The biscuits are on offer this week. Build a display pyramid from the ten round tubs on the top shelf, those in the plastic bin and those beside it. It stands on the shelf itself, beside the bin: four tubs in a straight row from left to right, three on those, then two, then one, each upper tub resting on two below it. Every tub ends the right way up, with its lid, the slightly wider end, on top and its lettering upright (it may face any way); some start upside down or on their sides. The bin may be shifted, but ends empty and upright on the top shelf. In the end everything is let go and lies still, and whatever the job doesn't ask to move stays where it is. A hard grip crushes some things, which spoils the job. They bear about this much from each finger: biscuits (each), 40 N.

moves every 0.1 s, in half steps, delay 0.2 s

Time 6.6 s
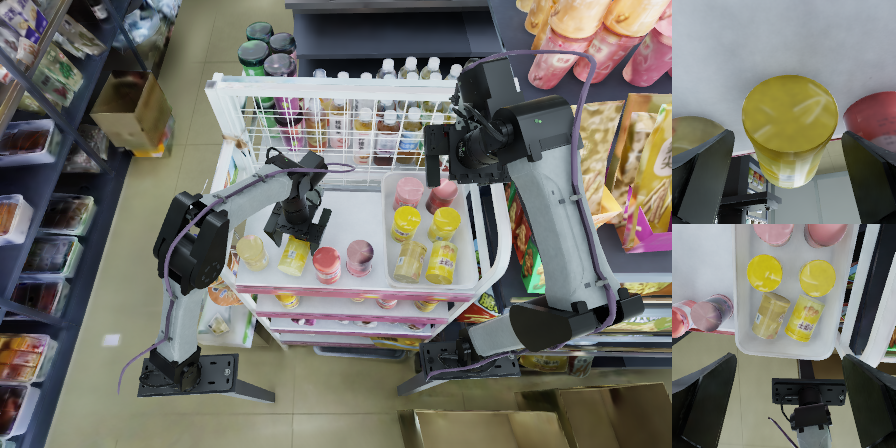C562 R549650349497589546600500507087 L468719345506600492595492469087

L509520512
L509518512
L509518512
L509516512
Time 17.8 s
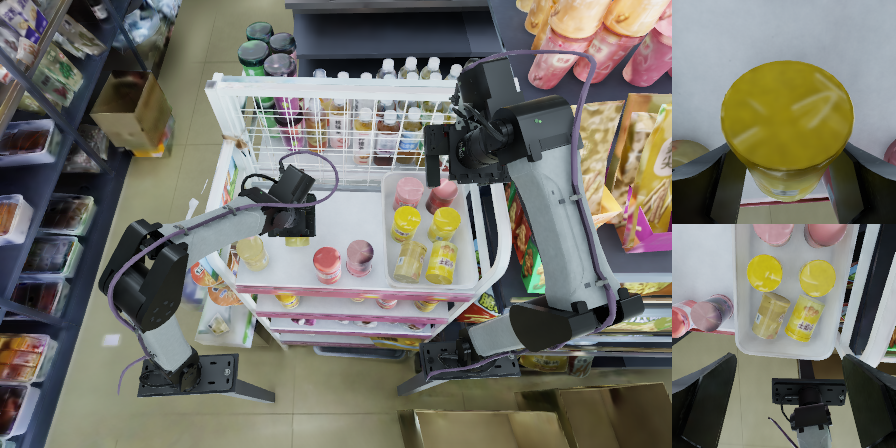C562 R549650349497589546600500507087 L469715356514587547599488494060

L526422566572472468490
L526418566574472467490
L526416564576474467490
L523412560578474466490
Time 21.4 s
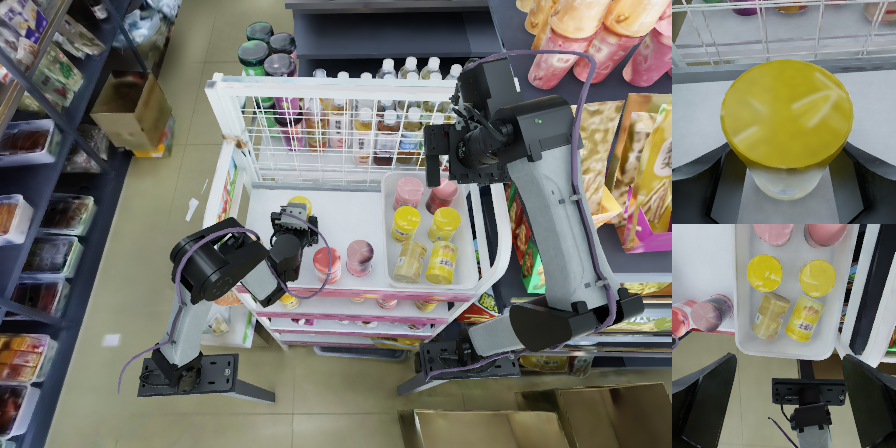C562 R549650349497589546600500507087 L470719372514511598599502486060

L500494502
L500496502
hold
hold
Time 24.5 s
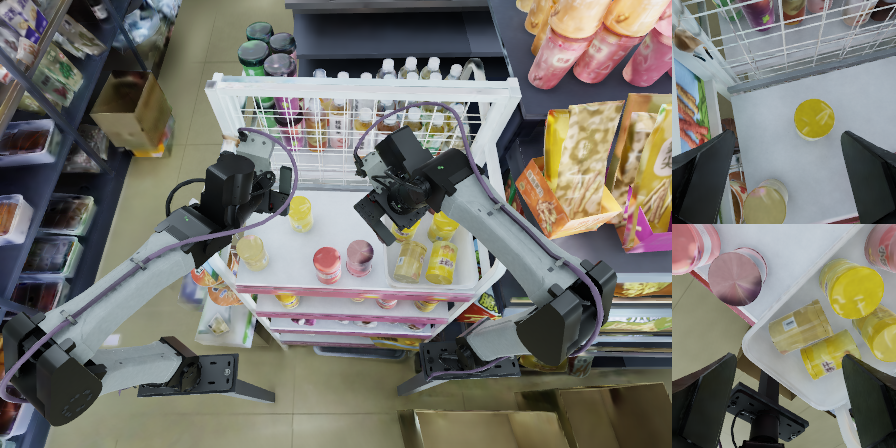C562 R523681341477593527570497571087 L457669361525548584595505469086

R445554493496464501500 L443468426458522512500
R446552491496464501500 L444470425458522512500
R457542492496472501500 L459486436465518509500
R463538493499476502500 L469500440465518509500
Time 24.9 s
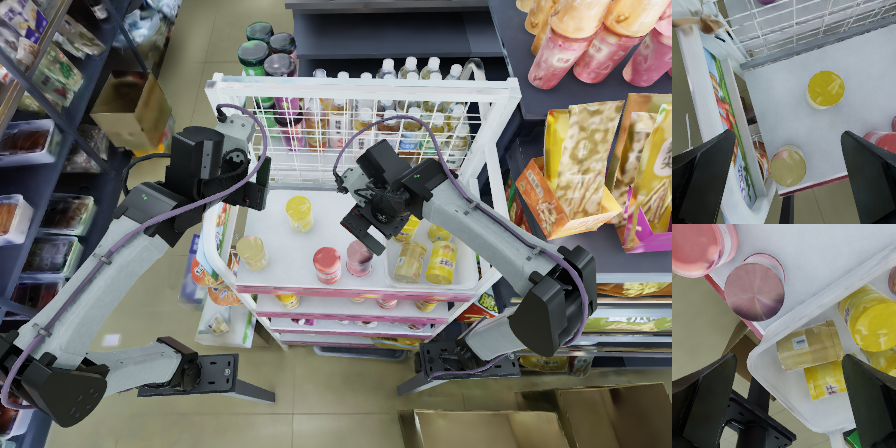C562 R517688340474594521558497582087 L448659357527560575593504463086

R468534494499478502500 L472512445465516509500
R467534492496478501500 L474504453467514508500
R471534491496480501500 L477500456472512505500
R475530490496482501500 L482500459476510504500
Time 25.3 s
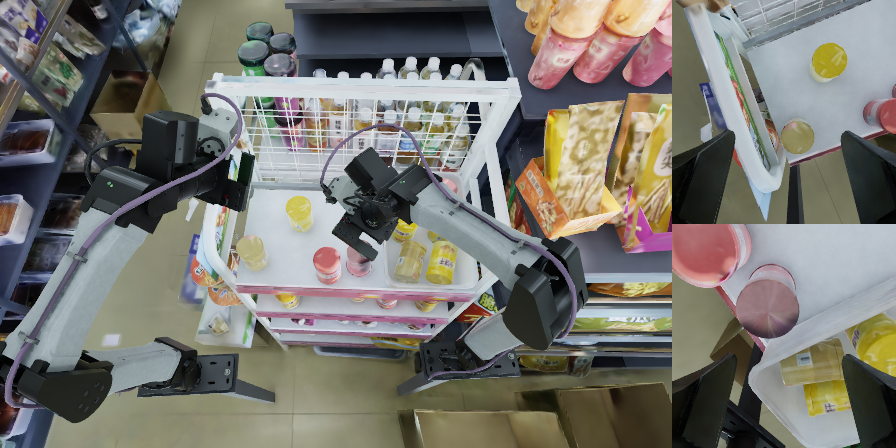C562 R512693340472594519549497587087 L442655352529569567591503458086

R477526489496484501500 L484504461476510504500
R477524491496486501500 L485504465478508503500
R479526491494486501500 L486502466480508503500
R481526490494486501500 L485502465480508501500
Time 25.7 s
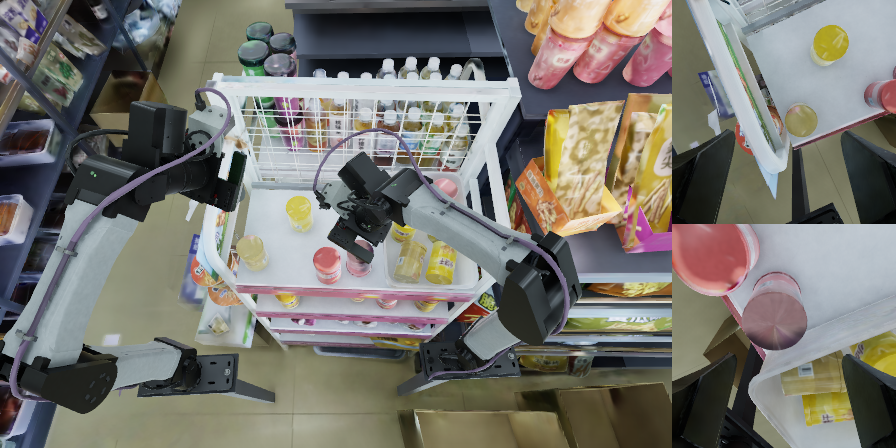C562 R510695339472594517544497590087 L439652349529573561589502455086

R483524490494486501500 L488502468482506500500
R485522489494488499500 L493504471484506500500
R489520488496490499500 L496508474485504499500
R489516488496492501500 L496510476487504499500
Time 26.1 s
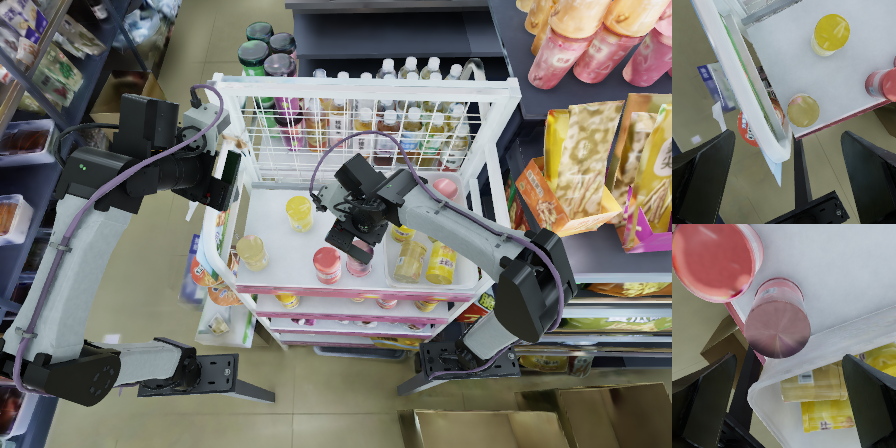C562 R508697339471594516541498591087 L438651348530576558588501453086

R491514490496492501500 L497508480487502499500
R493514489496494501500 L497508480489502499500
R493512489496494501500 L499508480489502499500
R494512491496494501500 L498506482492502500500
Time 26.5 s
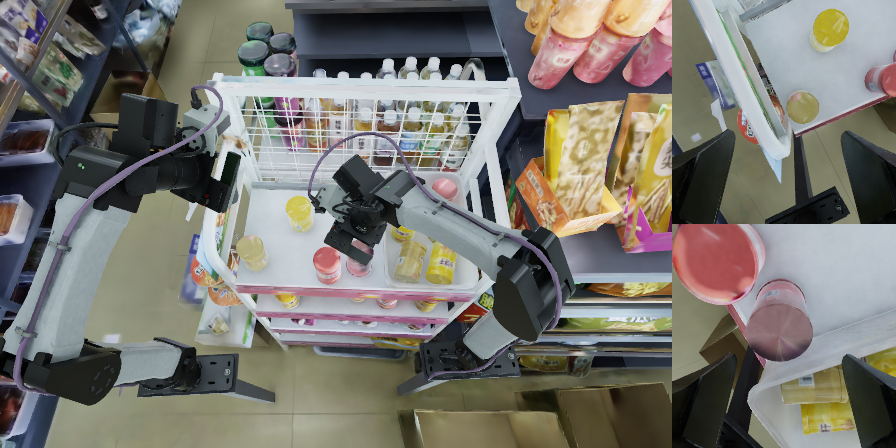C562 R508698339471595515540498592087 L437651347530577557588501452086

R495508495 L499504488494502499500
R498506499 L499500494
R500504498
hold
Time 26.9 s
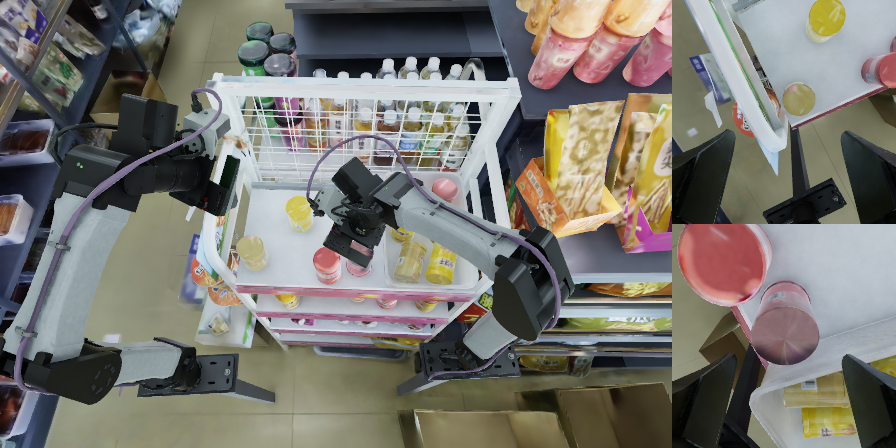C562 R507699338470595513538499593087 L437652345531579553587499451086

hold
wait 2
R493518504502500501500
R484536510505500503500
R486552510
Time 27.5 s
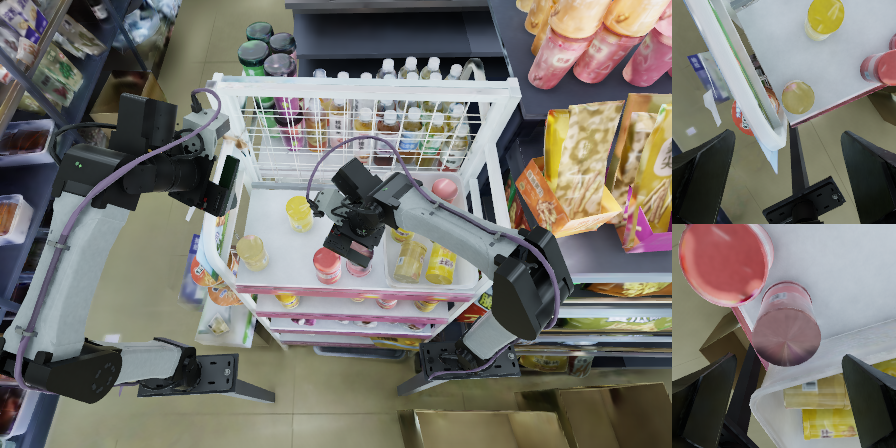C562 R507699338470594513537500593087 L437652344531579553587498451086

R488556511
R498546507502502501500
R502534501500502498500
R500516502
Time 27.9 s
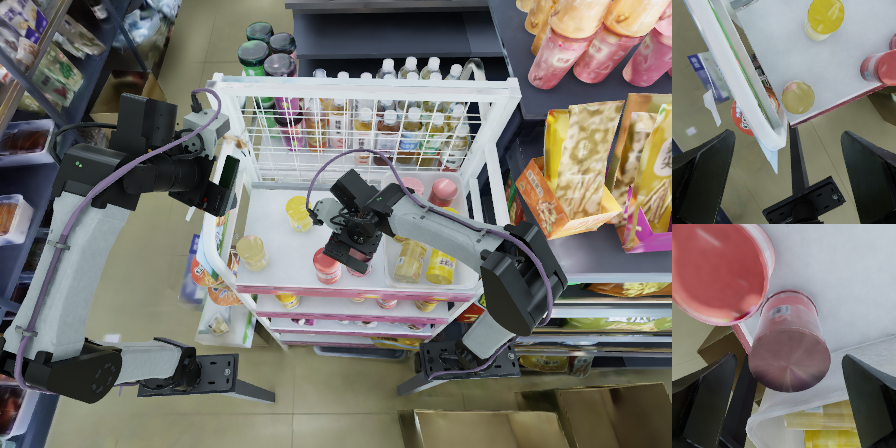C562 R506708337470595512537500593087 L437652344531579553587498451086

R499506504
hold
hold
hold
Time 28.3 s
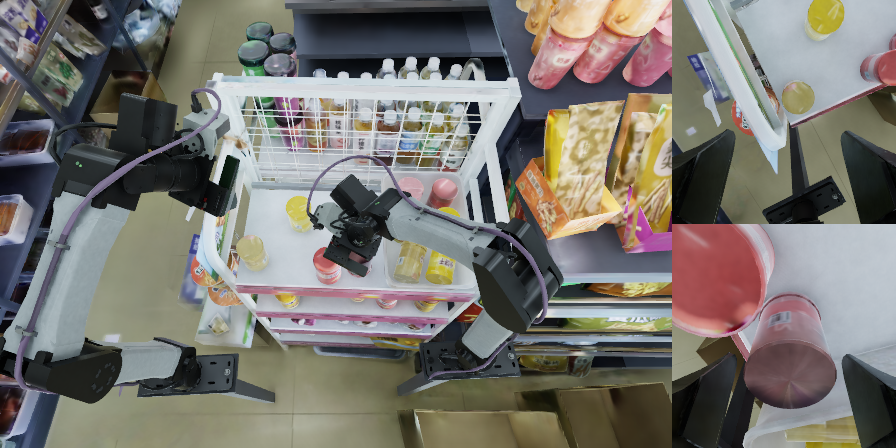C562 R506711337471595511537500593087 L437652344531579553587498451086

hold
R502500501502504500493
R502500501502502500493
R502500501502502500486
R500496502502502500486
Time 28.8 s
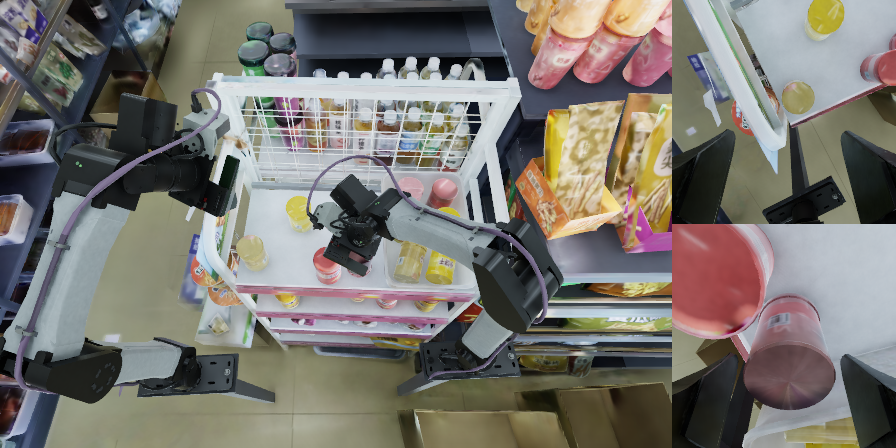C562 R506712337471595511537500593083 L437652344531579553587498451086

R500496502502502500486
R500496502502502500486
R502496501502502500486
R500496502500502500486
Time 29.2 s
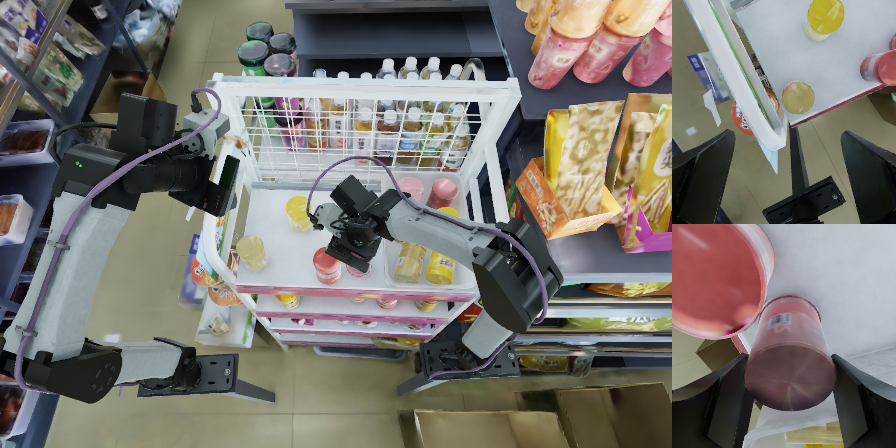C562 R506712337471595511537500593064 L437652344531579553587498451086

R500498502500502500486
R500498502500502500493
R500498502500502500493
R505468505501500504493 L516494496501502485500
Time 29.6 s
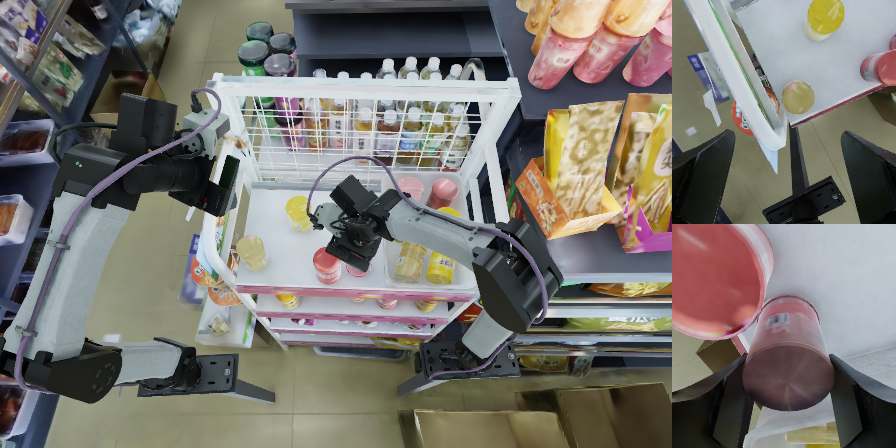C562 R506712337471595511537500593061 L437652344531579553587498451086

R508438506502500510490 L529490493501504469500
R514410513504500517490 L539488490500506459500
R515386519507500527490 L545488489502506456500
R514380521508498533490 L548484484502506456500
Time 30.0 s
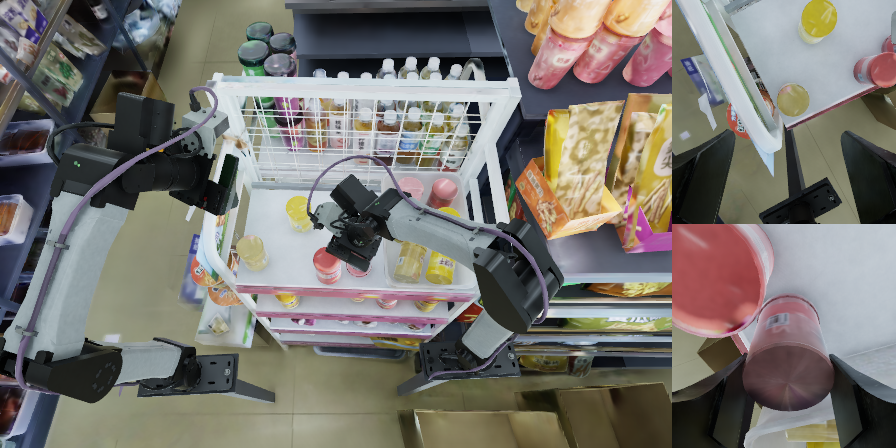C562 R507710337471595512538500593061 L438652345536578552587493450086

R512384516507494535490 L550480484503508454500
R510390508505490538490 L550478484503508452500
R509398504505488538490 L548480484502508456500
R507394504507488544490 L550478484501508454500
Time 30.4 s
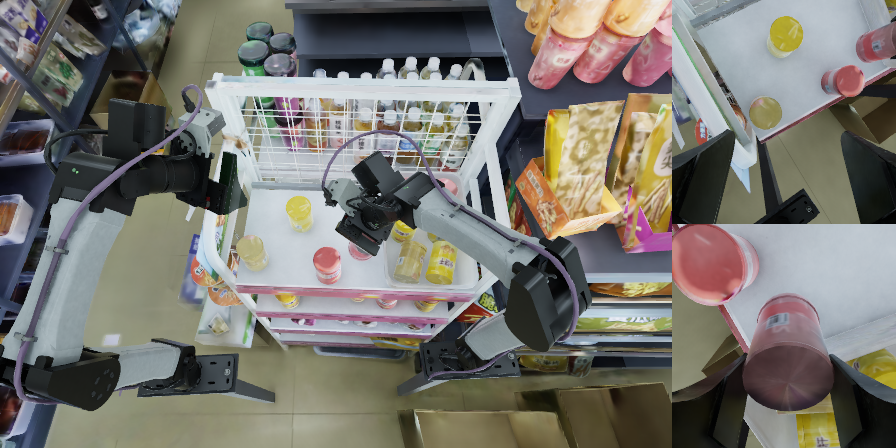C562 R510695342459589518542501591061 L444652344550570550583477449086

R505388503510488549490 L551478483502508450500
R498402500511488543490 L542480486502506456500
R494398493511488547490 L546474485501508452500
R491394490515488552490 L550470486502510448500
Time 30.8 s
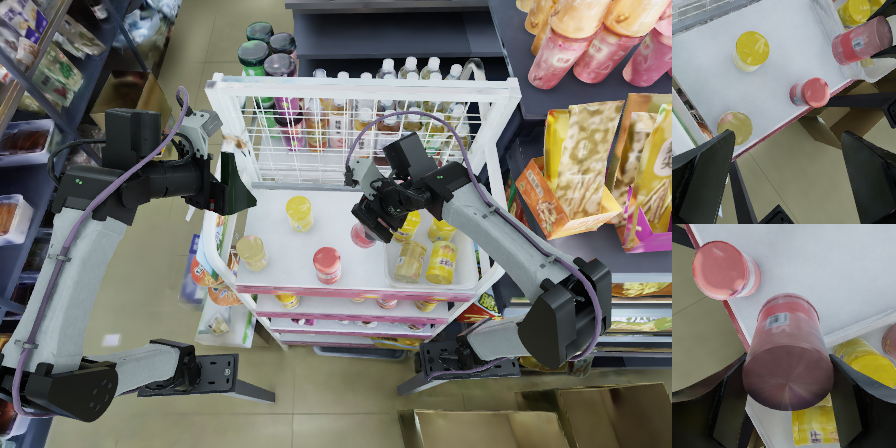C562 R513684345444580521543506590061 L449651343564560548576461448086

R492390485517490560490 L553470483500512442500
R489390480520492565490 L553466481500514440500
R481400472521490567490 L553458481501514438500
R476408469519492567490 L551452481501514438500
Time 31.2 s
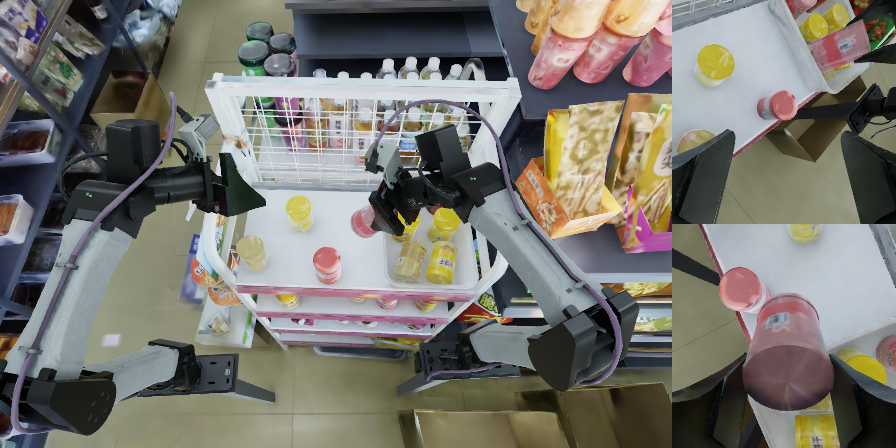C562 R515672344429566525542511590061 L455651342577546545564445447086

R473406467521494567490 L548448478501514438500
R473402465523494567490 L546442476501516438500
R472394464525496568490 L541440473502516440500
R472388464525496568490 L540436472502518440500
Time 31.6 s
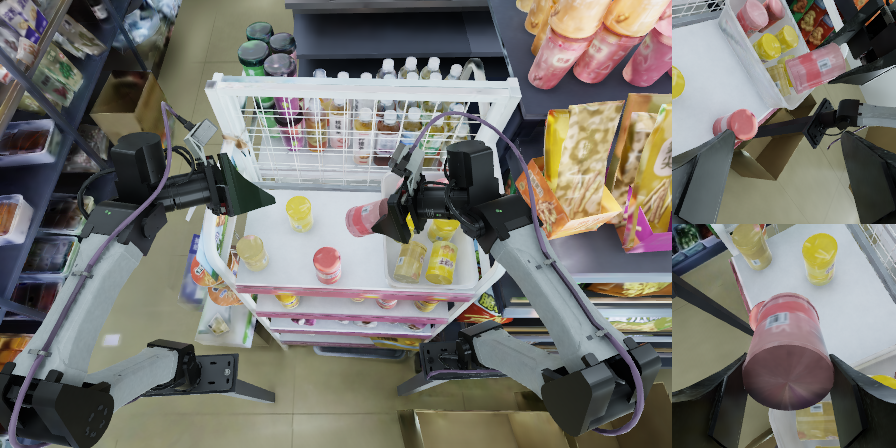C562 R514665339415543530541518590061 L462650341588525541545428448086

R471384464526498566490 L537434468502518442500
R467378465526500566490 L535432465503518444500
R455376468528502563490 L532434463503520446500
R451382475527506559490 L527442467502518450500
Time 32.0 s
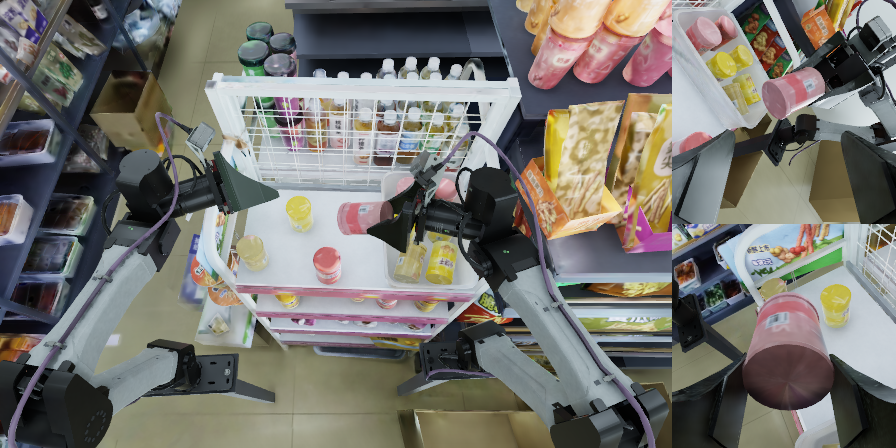C562 R510656334408516535538524589061 L467645341592502538522417450086

R460392489525510552490 L520456472498516459500
R470404503521514544490 L514464472498512467500
R478414510520516538490 L510468475500510473500
R478426512518514533490 L509478477499508478500
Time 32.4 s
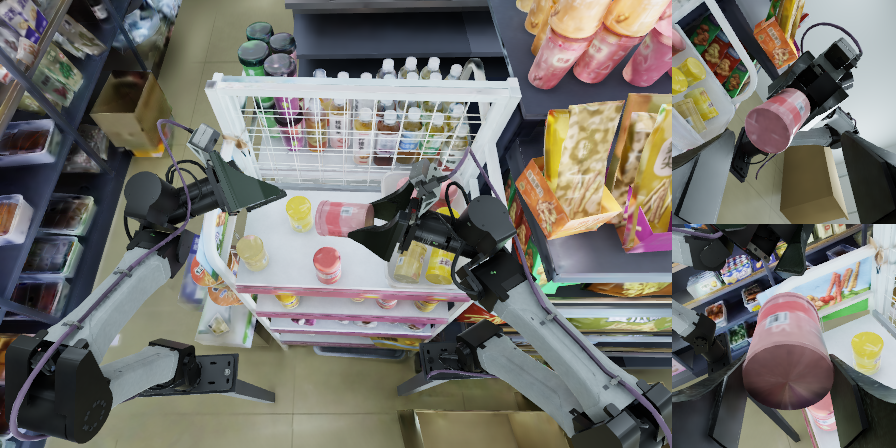C562 R501646328406494533530527591061 L471639338593482532500414449086

R482440513515514529490 L507488486495506481500
R488446511514512525490 L505494488494504483500
R494448508514510523490 L504496491494502485500
R495450505514510521490 L504498493494500485500
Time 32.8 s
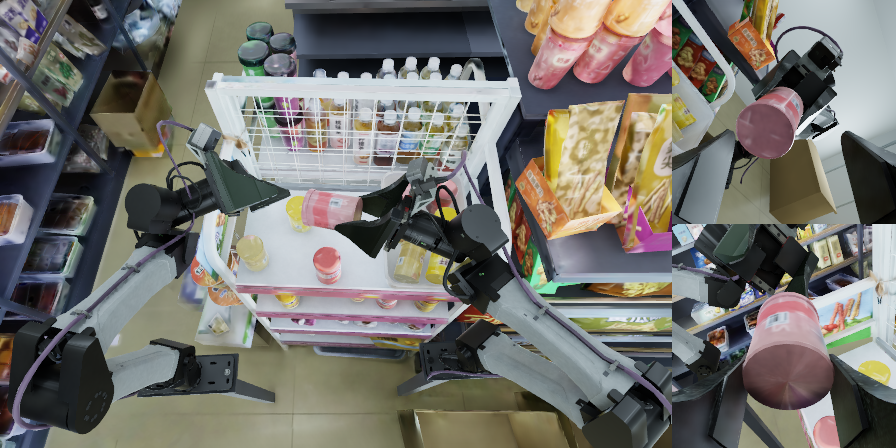C562 R496641328408483536531528591061 L472636336593473527490415448086

R495452503514508521490 L505498495492500485500
R493454504513508519490 L505500497492500485500
R497458505513508518490 L503500497491498488500
R503460503512506516490 L503502497491498490500
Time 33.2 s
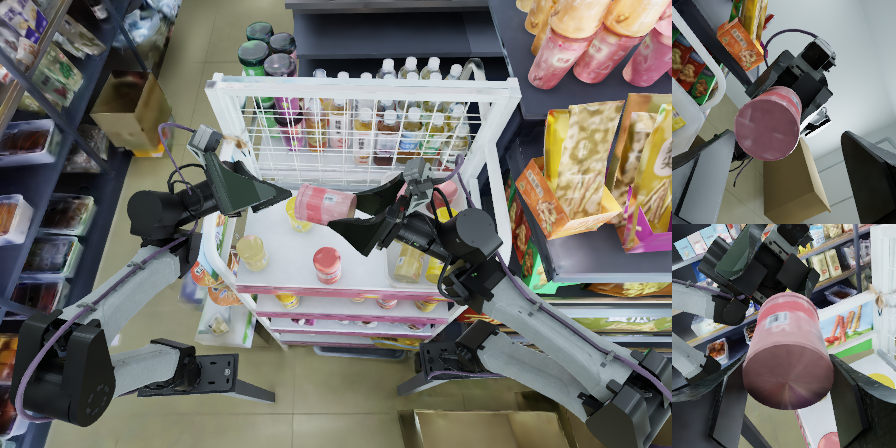C562 R493639329410478538531528591061 L472635335592469525485416448086

R507460502512506516490 L502502500492498492500
R506462501512504514490 L502504500492498494500
R506466501511504512490 L502506501492498494500
R506468499511502512490 L502506501493498496500
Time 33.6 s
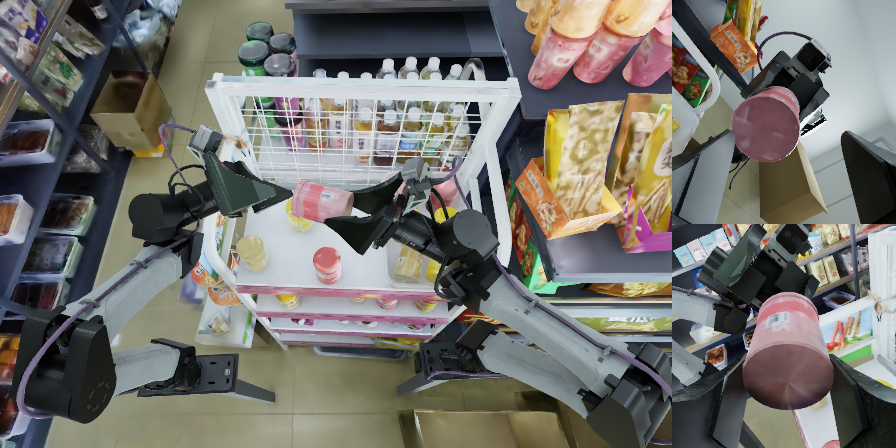C562 R493638329411476539532528590061 L472634334591467524483416449086

R506472499511502510490 L502504501
R504478499508502508490
R502488500505502505490
hold
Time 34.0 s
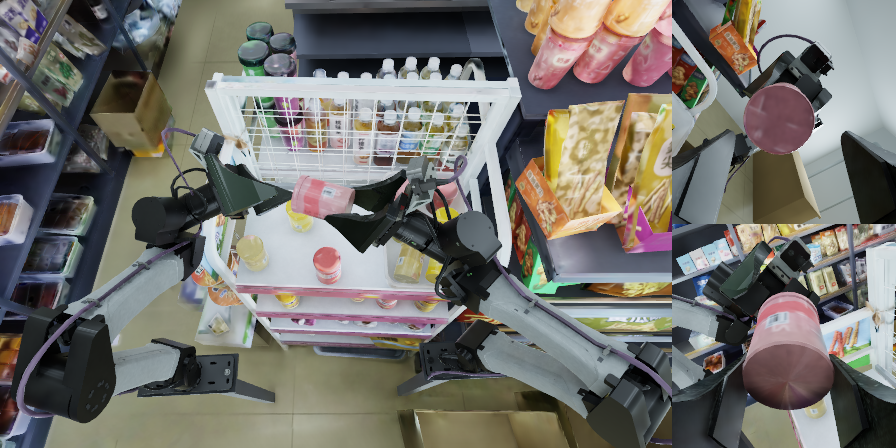C562 R493634329413471539532526591061 L473635335590466526482414452086

hold
R500504500
R500506500
R500504500
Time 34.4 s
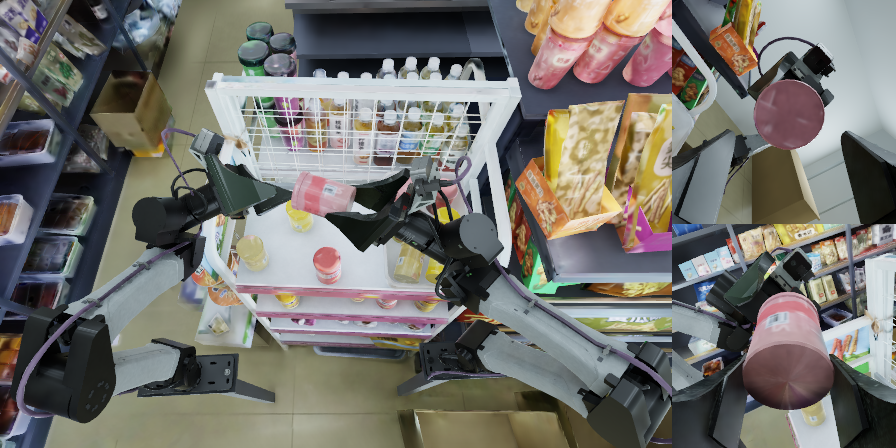C562 R493633329414468539532525591061 L473635335590465527481414452086

hold
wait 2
L528494497501500504500
L559488496504502507500
L580484497502500508500
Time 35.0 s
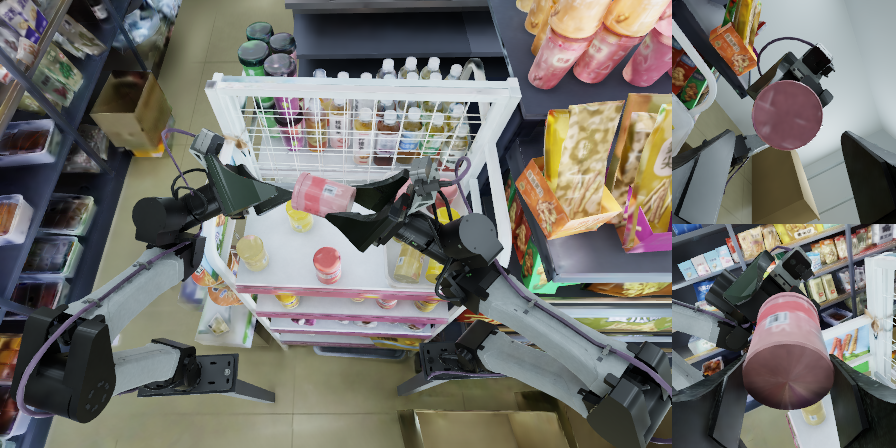C562 R493633329414468539532526591061 L473635335590465526481414452086

L584476506503494505500
L553482516503490503500
L525492525501488504500
L505498528499488502500
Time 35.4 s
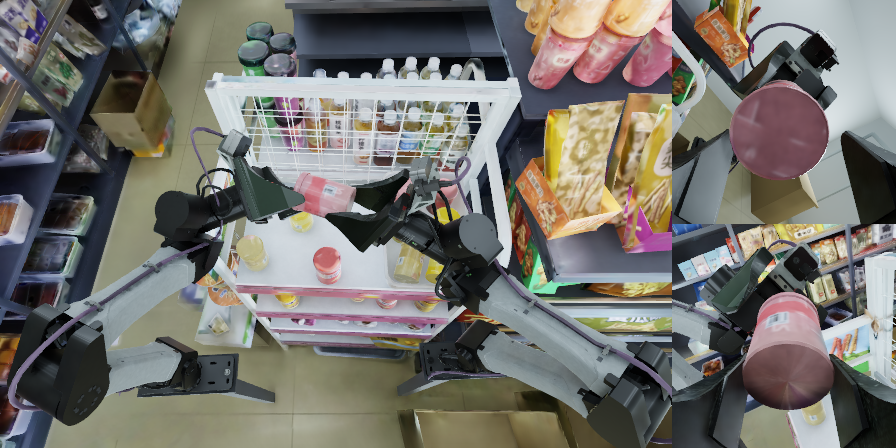C562 R493633329414468539532526591061 L485633330592467521480415452086

L502494524499492502500
L500492518500494502500
L500492516
L499492513502496501493
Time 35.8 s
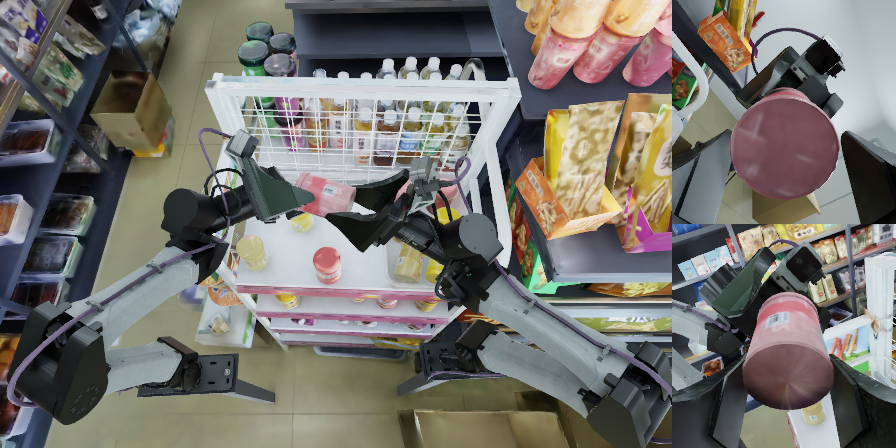C562 R493633329414468539532526591061 L487633331592467524482414452086

L498494509502498501493
L498498507500498500486
L499500504500500500486
L498500500500500500486
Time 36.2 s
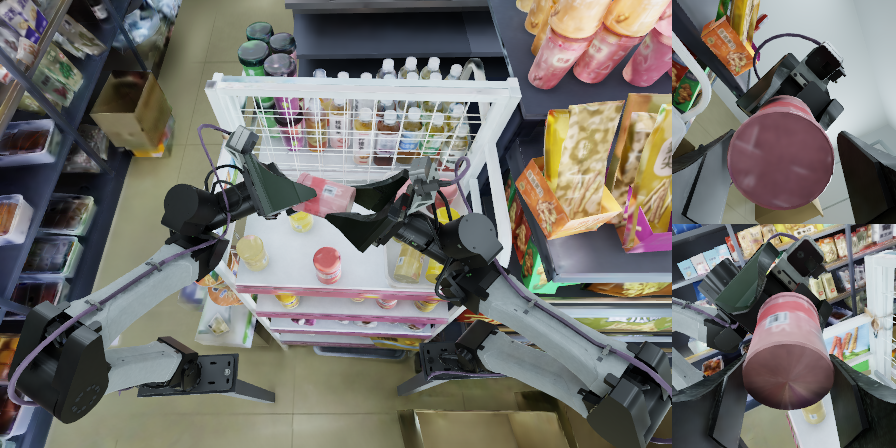C562 R493634329414469540532526591061 L488632333591468525483414451078

L498496499502500500486
L497494497502500500486
L497494497502500500486
L497494497502500500493
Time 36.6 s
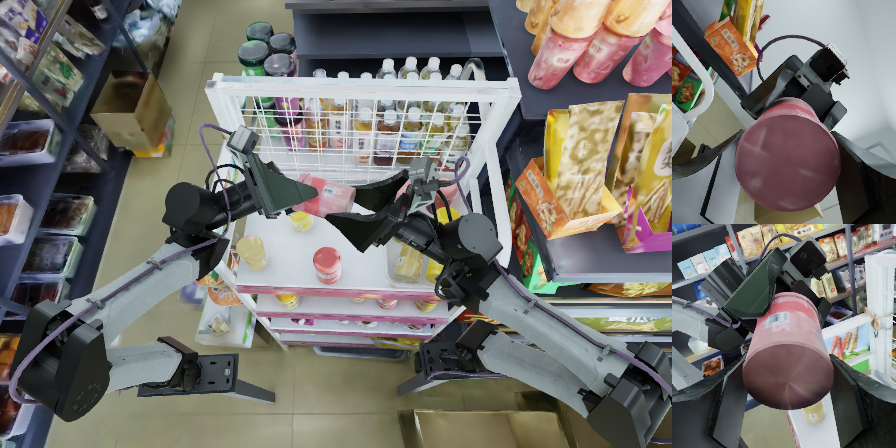C562 R493634329414469540532526591061 L488633334592469525484414452064

L497494497502500500493
R500498500500500500527 L497494497502500500493
R500498500500500500527 L497494497
R500498500500500500520 L499494496
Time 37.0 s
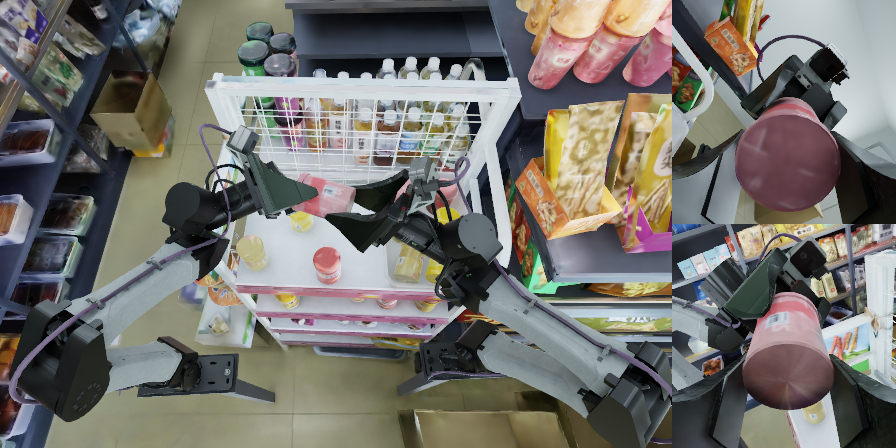C562 R493634329414469540532526591064 L488633334592469525484414452064

L501494494
L500492492
L500492492
L500492492
R528504489 L491494496
R554508478 L480496503
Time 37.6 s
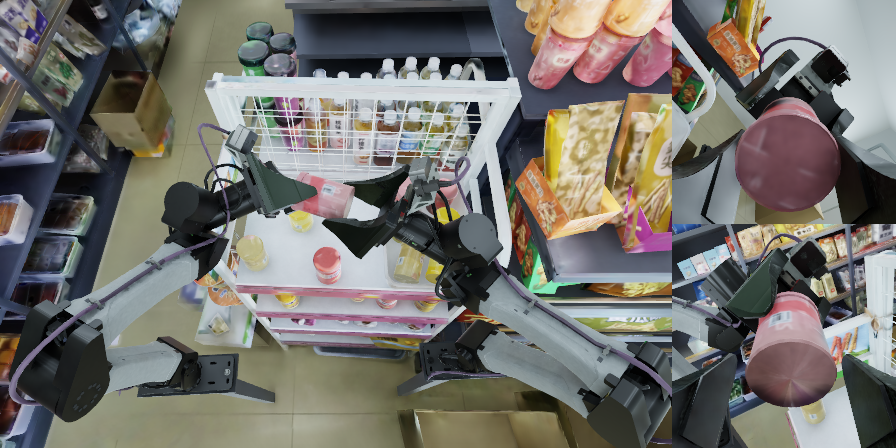C562 R493634329414469540532526591087 L487633334591469526485414452064

R576516467 L465498509
R578538464495494495500 L455498511
R549556473487490491500 L462496503
R536572481479488482500 L459506502507508504490
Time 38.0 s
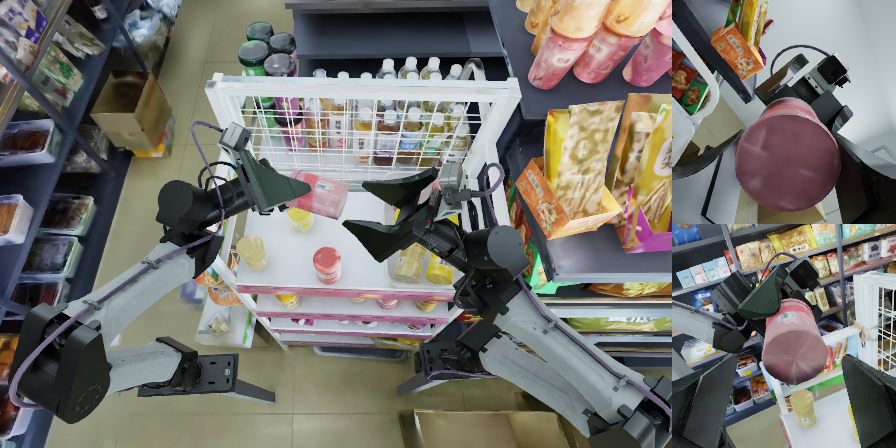C562 R504629326417462541536521591087 L484633336591469528486414451064

R535578485476488477500 L451518504513510511490
R541594498469492464500 L460536512520512522490
R536602505465492457500 L477552514526514531490
R529604509461490452500 L502566516528516538490
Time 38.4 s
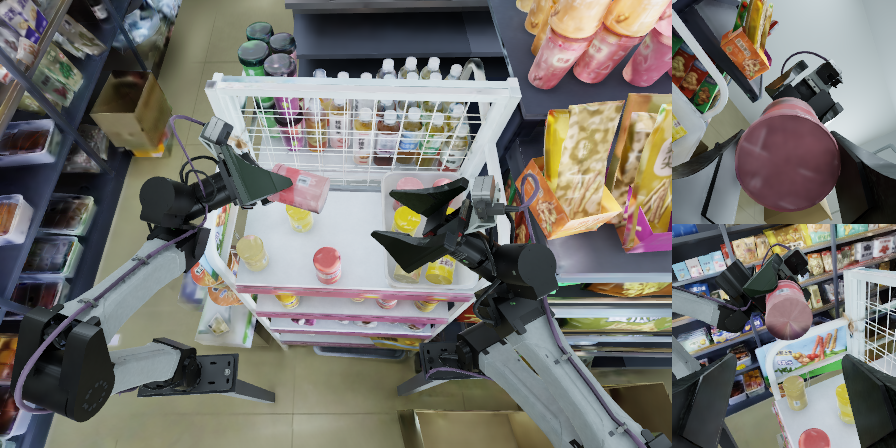C562 R514631323416466543539518590087 L476633339592471527489415448064

R525594508463488451500 L512584522525514543490
R523590511467490450500 L519596526522512546490
R525596517465490451500 L522606532520512547490
R528602522465492451500 L532616531518512547490
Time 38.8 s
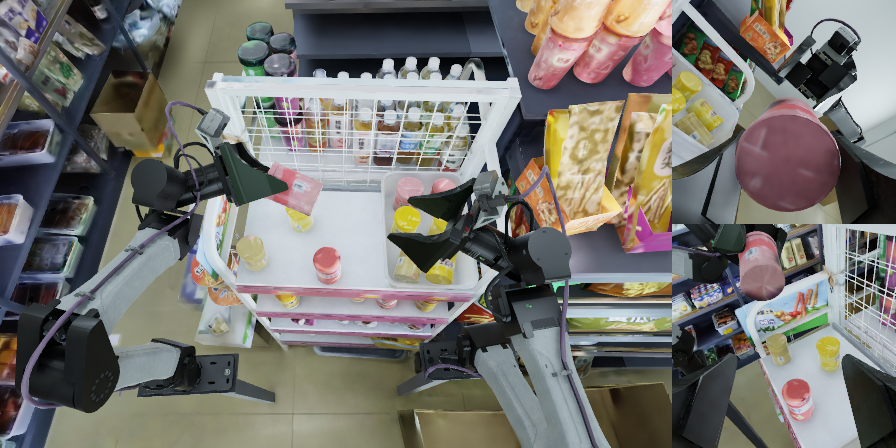C562 R521641327413489548546519587087 L475637341597482518499426433064

R530602521466494453500 L540622527516514548490
R530602521468496454500 L549628523514516548490
R534600520471496456500 L553630522514514548490
R528576512477498466500 L537608516507510537490
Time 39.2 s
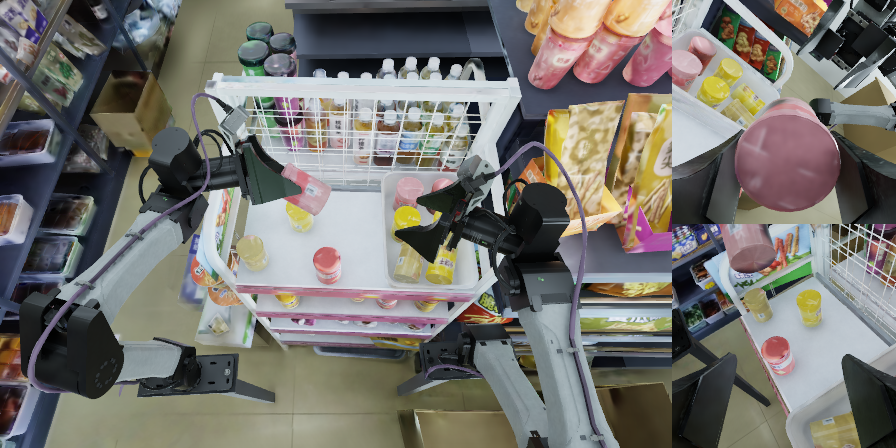C562 R526651332414516548551519584087 L479647346599499513510439422064

R531574519477500466500 L537608516507508537490
R533576525479502464500 L540606519512510538490
R530560521483502471500 L537590516508510531490
R534568529480502470500 L539596515509512535490
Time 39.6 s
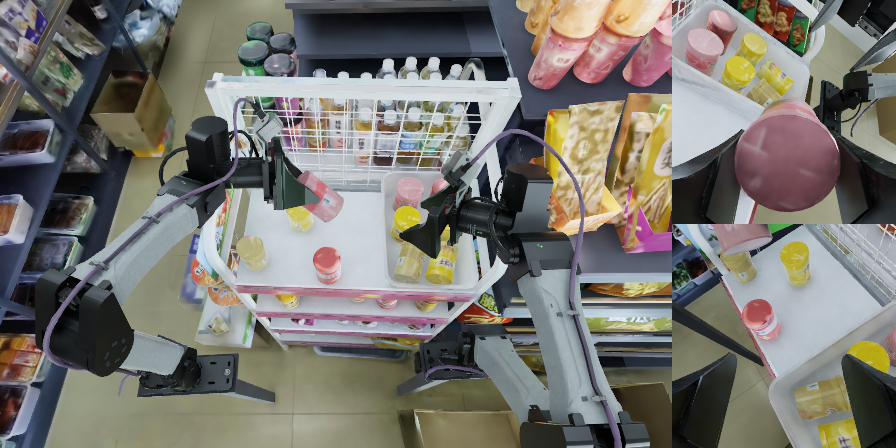C562 R530662337419537545554517582087 L485658349598516510517449416064

R537576532477502465500 L539602517512512538490
R531558525483502471500 L534586514508510531490
R536562528480504470500 L532596513509512535490
R538568528479504466500 L529604516510512539490
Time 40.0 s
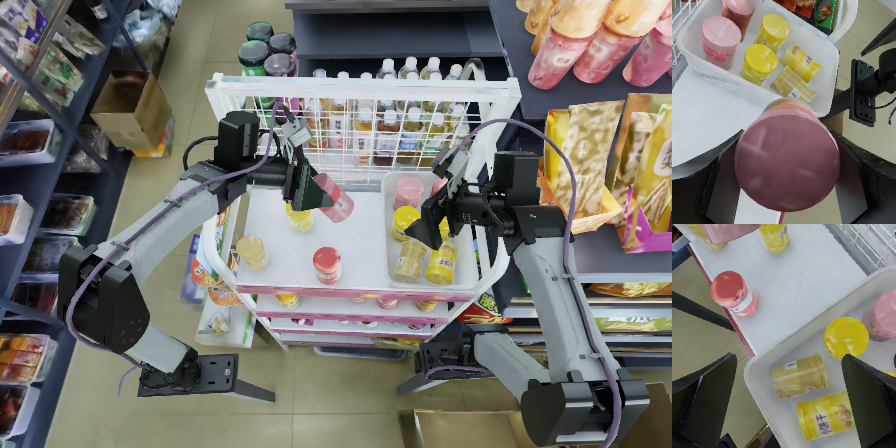C562 R534670343427553543558514581087 L492666353595530508519461410064

R530556523481502474500 L524586515506512532490
R534564522478502470500 L519598512507514535490
R539566523477502466500 L512606514508516539490
R547572532474502461500 L508618523513518544490
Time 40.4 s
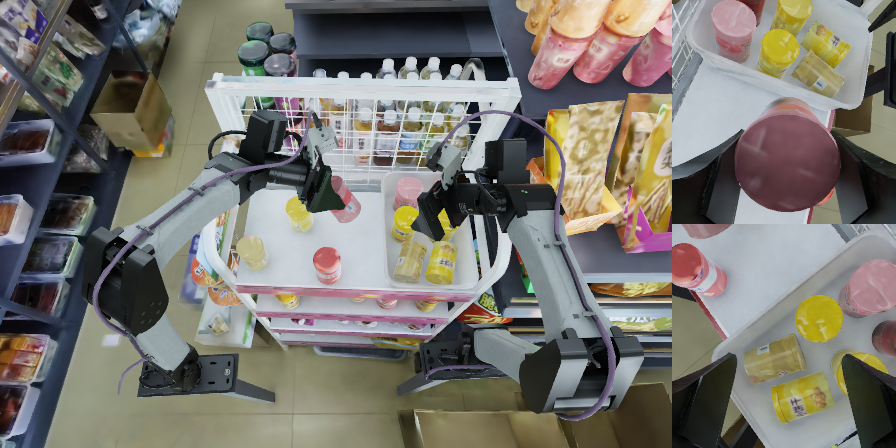C562 R540678349437566541562510578087 L496674357590543507520472406064

R553580530471502458500 L501632522514520548490
R557576521471502458500 L486638520512520549490
R557568513472502460500 L478632518509520545490
R548556503475502467500 L478614510505516538490
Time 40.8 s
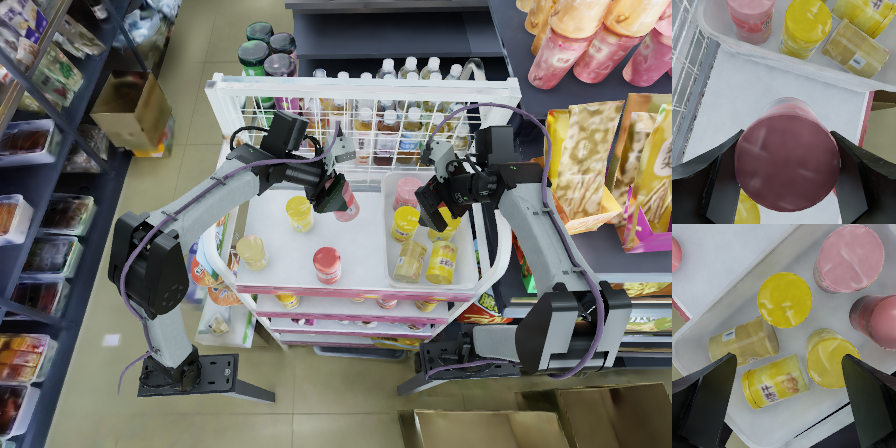C562 R547686356452580536565505576087 L497686363581558507518487403064

R540548496477500473500 L480600503501514531490
R534542489478500479500 L483590498499512523490
R528538489479500482500 L486582495497512519490
R523536486480500486500 L488578493494510516490
